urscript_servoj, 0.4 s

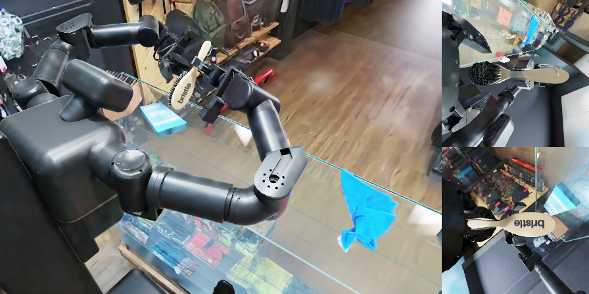R joints 87 -114 -106 -118 45 -25 -3, 449 5 322, 32 94 -8, -71 30 64, 21. L joints 75 136 85 -85 95 45 -76, 383 14 246, -52 -84 -18, -71 30 64, 103. Camera -227 -675 845, 55 47 -69, 66 -76 0
servoj([1.5135, -1.9937, -1.8426, -2.0568, 0.7794, -0.4441, -0.0571]) # right
rq_move(202) # right
servoj([1.3102, 2.3808, 1.4861, -1.4915, 1.6659, 0.7791, -1.3283]) # left
rq_move(0) # left

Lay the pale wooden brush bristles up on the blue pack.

rq_move(254) # right
rq_move(98) # left
